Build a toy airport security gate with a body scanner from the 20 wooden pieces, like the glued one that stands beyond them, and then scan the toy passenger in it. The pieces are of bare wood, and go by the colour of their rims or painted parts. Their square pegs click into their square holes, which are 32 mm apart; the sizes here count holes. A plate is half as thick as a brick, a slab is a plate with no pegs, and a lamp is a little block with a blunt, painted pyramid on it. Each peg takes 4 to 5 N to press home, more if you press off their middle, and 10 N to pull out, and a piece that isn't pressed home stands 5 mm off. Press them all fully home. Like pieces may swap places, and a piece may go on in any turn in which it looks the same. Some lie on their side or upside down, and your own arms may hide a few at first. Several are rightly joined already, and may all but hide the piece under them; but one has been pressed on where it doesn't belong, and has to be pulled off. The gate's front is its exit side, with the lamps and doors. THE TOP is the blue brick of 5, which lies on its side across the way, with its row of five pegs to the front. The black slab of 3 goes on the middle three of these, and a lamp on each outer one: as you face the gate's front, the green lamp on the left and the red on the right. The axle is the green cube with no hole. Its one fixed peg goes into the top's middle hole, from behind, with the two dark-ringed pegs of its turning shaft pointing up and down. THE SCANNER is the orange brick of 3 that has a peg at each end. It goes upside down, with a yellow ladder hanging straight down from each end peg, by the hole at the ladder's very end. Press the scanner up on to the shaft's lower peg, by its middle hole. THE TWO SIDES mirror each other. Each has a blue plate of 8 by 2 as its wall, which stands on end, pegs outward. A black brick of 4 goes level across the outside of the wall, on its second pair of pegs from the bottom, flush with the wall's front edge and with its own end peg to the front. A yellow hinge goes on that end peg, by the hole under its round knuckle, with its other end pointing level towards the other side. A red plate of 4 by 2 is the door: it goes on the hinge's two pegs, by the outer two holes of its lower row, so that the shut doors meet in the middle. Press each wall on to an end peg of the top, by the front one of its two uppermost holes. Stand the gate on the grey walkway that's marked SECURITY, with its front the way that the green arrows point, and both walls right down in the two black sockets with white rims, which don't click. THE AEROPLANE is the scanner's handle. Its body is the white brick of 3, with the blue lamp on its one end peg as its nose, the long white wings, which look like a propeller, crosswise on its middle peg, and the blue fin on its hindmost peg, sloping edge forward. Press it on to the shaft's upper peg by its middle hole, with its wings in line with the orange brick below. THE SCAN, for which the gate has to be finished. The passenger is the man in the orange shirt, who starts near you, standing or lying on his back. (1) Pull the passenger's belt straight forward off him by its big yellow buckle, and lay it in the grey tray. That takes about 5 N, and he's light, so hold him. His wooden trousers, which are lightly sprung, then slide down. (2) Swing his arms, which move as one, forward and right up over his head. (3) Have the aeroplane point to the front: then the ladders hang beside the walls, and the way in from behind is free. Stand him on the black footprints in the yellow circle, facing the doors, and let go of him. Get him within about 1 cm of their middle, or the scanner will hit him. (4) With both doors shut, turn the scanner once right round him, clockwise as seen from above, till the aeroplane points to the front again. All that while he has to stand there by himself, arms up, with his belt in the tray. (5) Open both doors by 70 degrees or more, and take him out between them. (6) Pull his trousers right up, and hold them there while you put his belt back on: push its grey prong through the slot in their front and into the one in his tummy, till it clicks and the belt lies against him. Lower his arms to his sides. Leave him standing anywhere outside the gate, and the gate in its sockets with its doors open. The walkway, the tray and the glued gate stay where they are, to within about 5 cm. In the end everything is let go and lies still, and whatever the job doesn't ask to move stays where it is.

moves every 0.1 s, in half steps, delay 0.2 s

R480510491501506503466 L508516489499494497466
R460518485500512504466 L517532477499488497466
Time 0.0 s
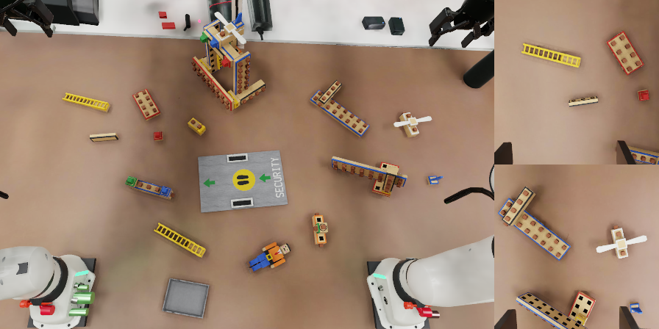C569 R642664397499600498600501498090e635613284 L372666399501600499600499496089e365614281

R423536470502520508469 L534560455498476495469
R401546460502526508480 L544576440498468492480
R385556452503530511489 L552592428496464491490
R384558453503532511500 L554598429496462491500
R386558454502532513500 L555598427496462491500
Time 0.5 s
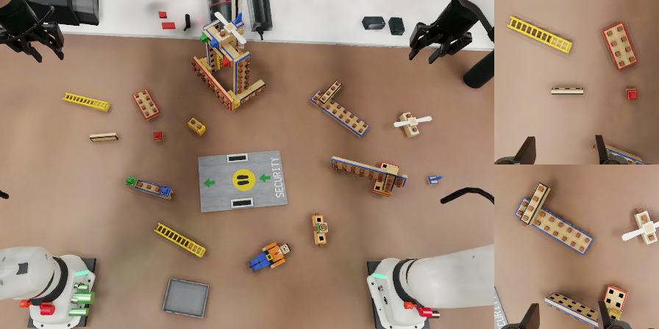C569 R622673389492600500597507478055e633609274 L380682388507600496598494520055e367611270

R385558452501532512500 L554596429496464491500
R382556452500532513500 L552594428496462491500
R384556453501530512500 L554594429493462492500
R384558453500530513500 L555596427493464492500
R382556452500532513500 L554594429491464491500
